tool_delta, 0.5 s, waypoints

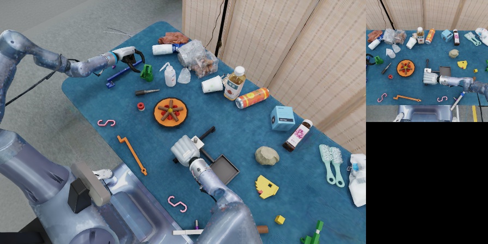R 6 809 263, -2 100 1, -68 -2 74, 14, tips -6 98 109, -21 114 141, -24 79 88, -41 80 79, -57 82 66. L -202 775 706, 68 71 -18, 26 0 97, 55, tips 3 90 131, 19 135 151, 19 78 80, 37 82 73, 54 83 64. Camera 850, 0 89 46, 100 0 0

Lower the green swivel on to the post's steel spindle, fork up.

R479500501500499500486t500500500i500500500r500500500 L500500500500500500498t500500500i500500500
